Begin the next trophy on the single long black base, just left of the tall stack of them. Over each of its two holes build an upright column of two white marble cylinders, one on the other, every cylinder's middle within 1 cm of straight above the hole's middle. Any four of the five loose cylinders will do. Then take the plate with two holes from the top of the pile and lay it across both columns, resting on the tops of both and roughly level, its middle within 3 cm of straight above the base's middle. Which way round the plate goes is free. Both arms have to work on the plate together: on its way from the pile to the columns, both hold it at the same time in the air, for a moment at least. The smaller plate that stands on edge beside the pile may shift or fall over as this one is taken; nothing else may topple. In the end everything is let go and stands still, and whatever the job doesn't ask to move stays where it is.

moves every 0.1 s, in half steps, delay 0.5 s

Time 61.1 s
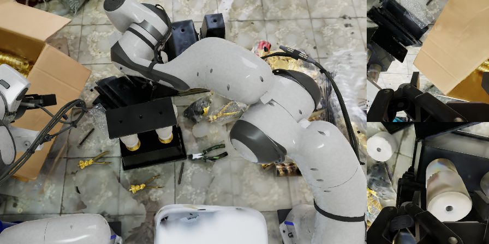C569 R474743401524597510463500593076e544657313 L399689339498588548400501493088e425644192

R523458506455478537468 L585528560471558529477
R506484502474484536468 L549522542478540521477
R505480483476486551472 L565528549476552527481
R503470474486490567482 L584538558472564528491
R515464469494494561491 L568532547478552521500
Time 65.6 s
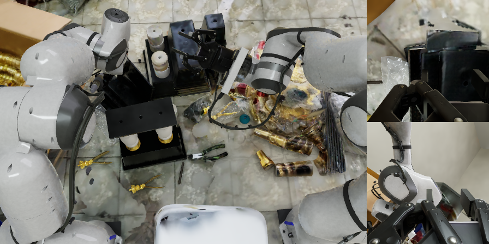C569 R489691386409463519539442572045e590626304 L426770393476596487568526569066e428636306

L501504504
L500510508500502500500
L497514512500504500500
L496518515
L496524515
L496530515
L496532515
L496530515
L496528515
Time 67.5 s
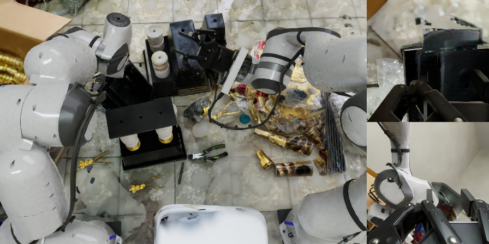C569 R489691386409463519539442572045e590626304 L426774392476596488569526567066e428638307

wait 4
L503506505502500499500
L508510508505500495500
L513516514508502494500
L515518514508502492500
L517522515508502492500
L516522517509502490500
L516524519507502489500
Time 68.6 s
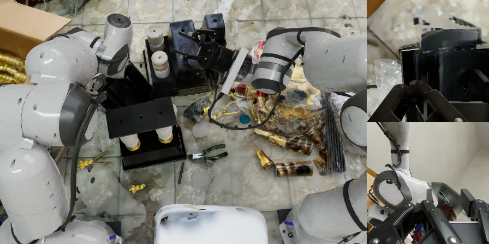C569 R489691386409463519539442572045e590626304 L427775393476596489570525567066e428638308

L514526518508502488500
L510524515505502491500
L507522512502500492500
L506518510500498494500
L504516509500498494500
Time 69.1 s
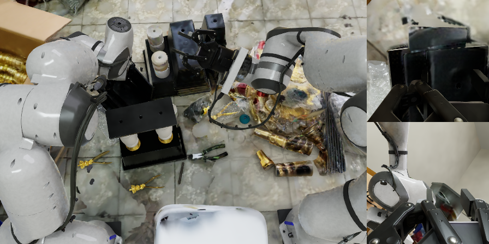C569 R489691385409463519539442572045e590626304 L430777395479598494572519566066e428638308

L509514513502502492500
L513514514503506490500
L520512518506512487500
L526510518508514486500
L534508520509518484500
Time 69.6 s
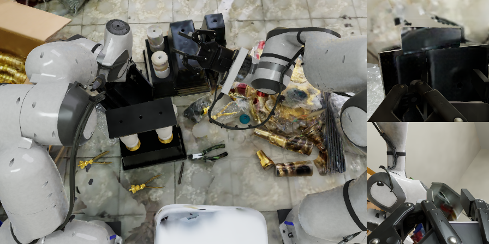C569 R489691385409463519539442572045e590626304 L431778396481598497574516566066e427638308

L538506519509520482500
L541502517509522482500
L539500517510522480500
L530502510506516485500
L521502506503508488500
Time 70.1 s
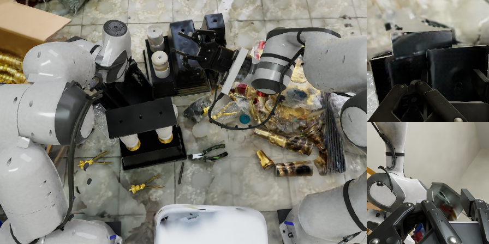C569 R489691385409463519539442572045e590626304 L432778398486599502578511561066e426638308

L516502502502504494500
L514502502
L512502501
L512504501
L511504499
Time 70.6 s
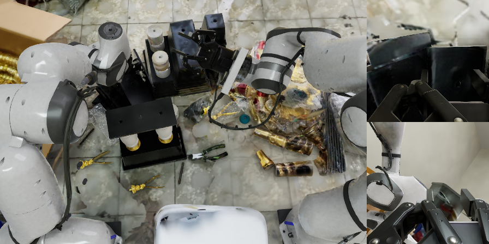C569 R489691385409463519539442572045e590626304 L437778401495600508586501550066e423638309

L509504498
L504504499
L502504499
hold
hold
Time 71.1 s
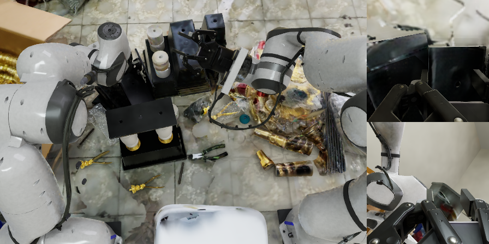C569 R489691385409463519539442572045e590626304 L438778402496600509587499549066e423638309

L500502500498498499510
L500502500498498499510
L499502502500500500507
L493500504
L488498505
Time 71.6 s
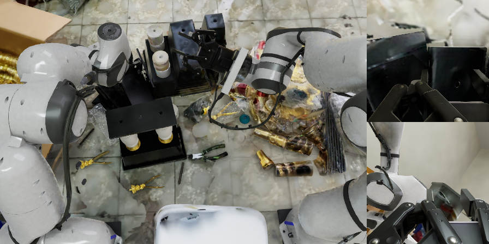C569 R489691385409463519539442572045e590626304 L439778402497600509587498549066e423638309

L490496506
L490496506
L495496505
L495496505
L497496503
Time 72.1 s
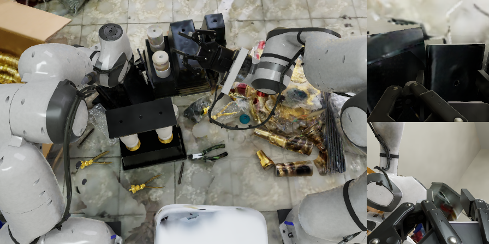C569 R489691385409463519539442572045e590626304 L440779401498600508587498550076e423639309

L499506502499506496500
L499516502496510491500
L501524502497508487500
L504534501500504484500
L508530502501502488500
L513522499501500490500
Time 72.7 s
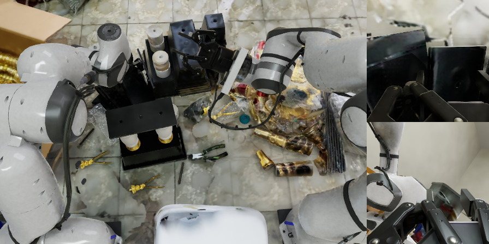C569 R489691385409463519539442572045e590626304 L439779401498600508587498549076e422639309

L515512498500500494500
L517502498
L515500498499498496460
L513500497499498496460
L511500499499498496460
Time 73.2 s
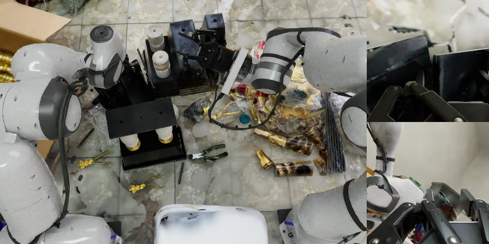C569 R489691385409463519539442572045e590626304 L437782402503600509589493545076e419640311

L507502496499498498460
L505514489497500497460
L505526483494500498460
L506532479492500498460
L506532479492500498460
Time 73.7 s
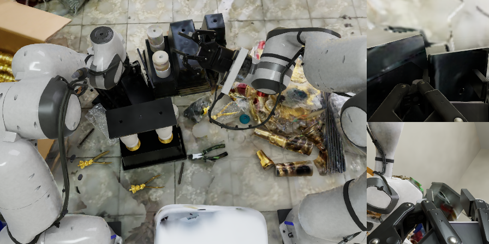C569 R489691385409463519539442572045e590626304 L438782403504599510589492545058e419641311

L506532479492500498460
L506532479492500498490
L506532479492500498490
L506532479492500498490
L506532479492500498490
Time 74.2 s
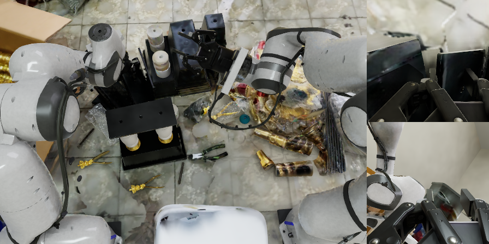C569 R489691385409463519539442572045e590626304 L438779404505599512589491545044e419639310

L504522476492506498490
L503512474492512498490
L502504471492510498490
L500498469492506498460
L501494467492504498460
L501490465490502497463
L503488466490502499466
L503486466490500499469
L507484467490500499472
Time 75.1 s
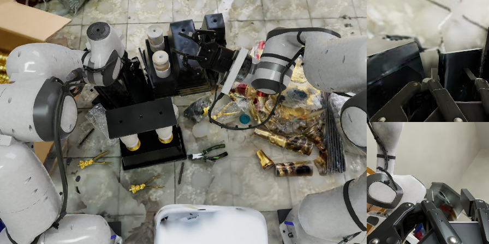C569 R489691385409463519539442572045e590626304 L439777405506599513590489542038e418639309

L508484469490500499475
L512484472490500497478
L515486475490500497482
L518490478490500497486
L525488486492500498492
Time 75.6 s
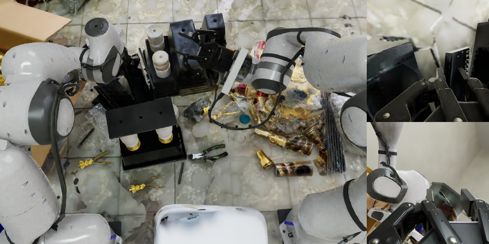C569 R489691385409463519539442572045e590626304 L441772406508599514591487540023e417637307

L536482495493500496492
L543478501495500496492
L534480503
L522486502
L513490497494496498492
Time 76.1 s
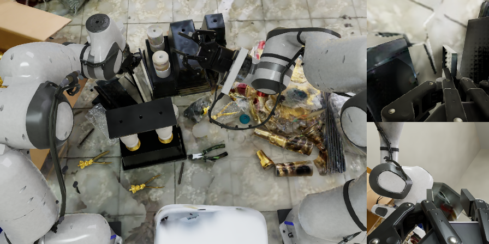C569 R489691385409463519539442572045e590626304 L443768406509599513590486540008e418635305

L509494496494496500492
L510494494494496500492
L509494496494496500492
L509494496
L507496498
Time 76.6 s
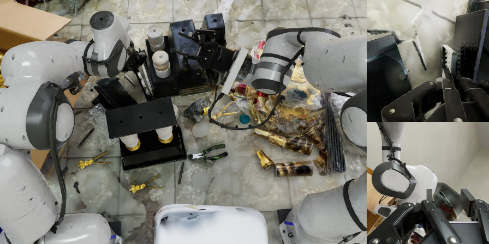C569 R489691385409463519539442572045e590626304 L448766406511599513591485539008e419635305

hold
hold
hold
L496500501
hold
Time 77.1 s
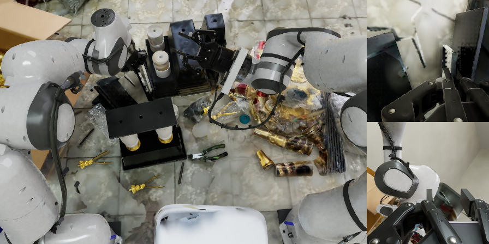C569 R489691385409463519539442572045e590626304 L449765406511599510591486540008e419635305

hold
hold
hold
hold
hold
L497484497
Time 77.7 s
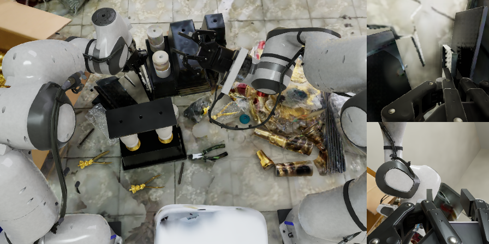C569 R489691385409463519539442572045e590626304 L449765406511599510590486541008e419635305

L489468495
L476436489
L463408484
L435388478502498494492
L412378474503494488492
L399370477503490482492
L394368479503488480492
L428360497504480470492
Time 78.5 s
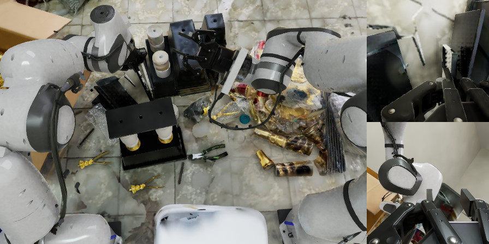C569 R489691385409463519539442572045e590626304 L448761406510599510590486542008e419633303

L464354517504472462492
L509352542504466454492
L536356559505464452492
L543378562504466455492
L540398560503466459492
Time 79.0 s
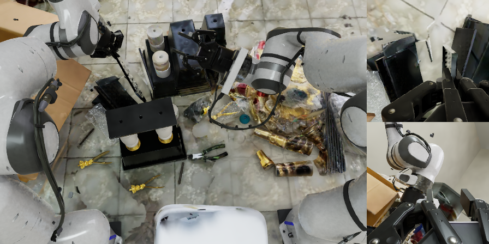C569 R489691385409463519539442572045e590626304 L433737406519597512584477550008e416625290

L528426549500466461492
L516446540500466461492
L501474525499476473492
L490492514498484485492
L485502508497490495492
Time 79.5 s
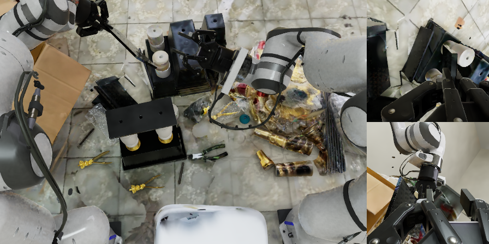C569 R489691385409463519539442572045e590626304 L436709414543587523561454564008e416622283

L488506507499494498492
L488506505
L486506507
L486508507
L490508506
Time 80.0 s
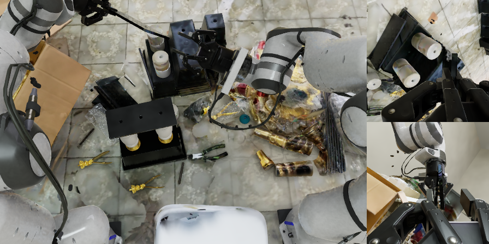C569 R489691385409463519539442572045e590626304 L441699419555578530542443571008e415622283

L495508505
L499506504
L501504504
L501502504
hold
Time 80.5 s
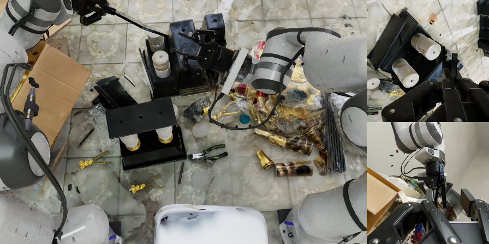C569 R489691385409463519539442572045e590626304 L440699419555577531540443572008e415622283

hold
hold
hold
hold
hold
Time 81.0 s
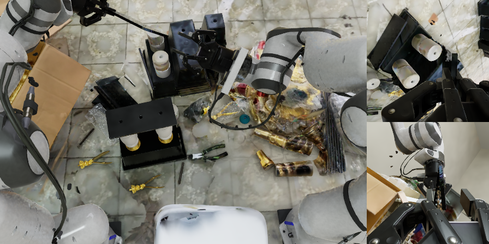C569 R489691385409463519539442572045e590626304 L440700420555577531540443572008e414623284

R487492503
R474486505499502498500
R447474511
R426462513497504497500
R422460514
R426464513
R438470514
R445476520
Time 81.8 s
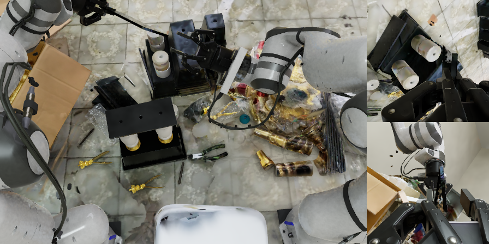C569 R487691386409464519538442572045e589626303 L439700420555577531539443572008e414623284

R455482521
R461488521
R466494520
R468496520
R481504518
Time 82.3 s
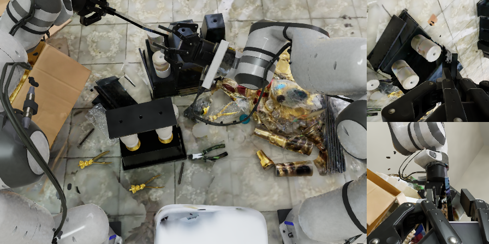C569 R475684387408466520538442572045e586625301 L440700420555577531539443572008e415623284

R496510514
R501512513499502504460
R501510513499502504460
R501510513499502504460
R501508513499502504468
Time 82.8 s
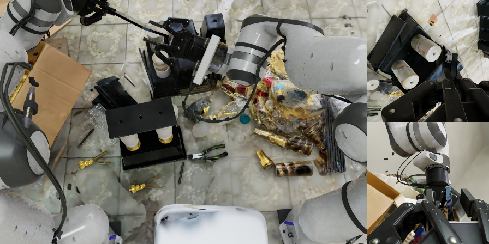C569 R469681387408466520537441572045e584625301 L440700420555577531540443572008e415623284

R501508513499502504477
R501508513499502504487
R501508511499500504492
R501506511501500504492
R502504509501500504492 L501496498
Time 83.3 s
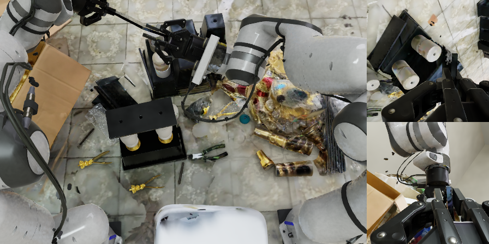C569 R469681388408466520537441572018e584626301 L439700420555578531540443572008e415623284

R502502507 L503494497
R503502505 L505494495
L505494495
L506496493
L506498493
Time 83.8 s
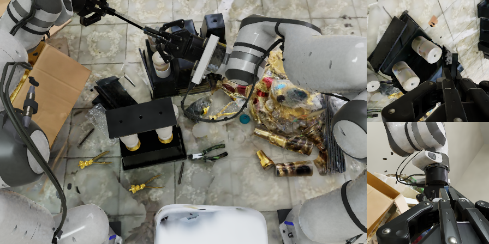C569 R469682388408466521538442572008e584626303 L439701420555578531540443572008e414623284

L506498493
L506498493
L506498493
L506498493
L506500493
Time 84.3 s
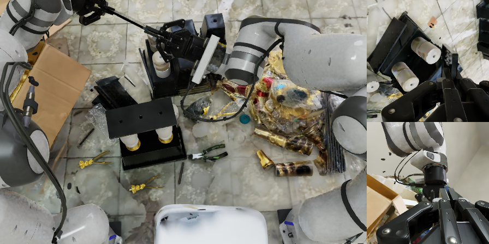C569 R469682389409464521539443572007e585627304 L439700421554578532539443572008e414623284

L506500491
L506500493
L506500491498500499540
L506500491498500499540
R497500497 L504500493498500499540
R496498493 L496500499500498500530
R492494490 L490504499500498500521
R493494488 L487506501500498500511
R494494490 L487506501
R496496491 L490506499
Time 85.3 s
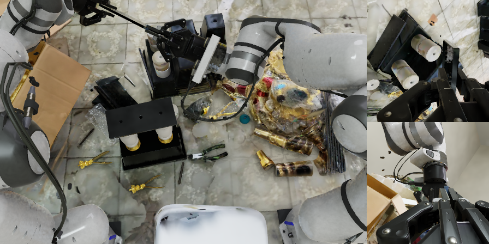C569 R470683390409464522540443572007e585627305 L440700420555578531540443572024e415623284

R498496493 L494504500
R500498494
R501498496
hold
hold
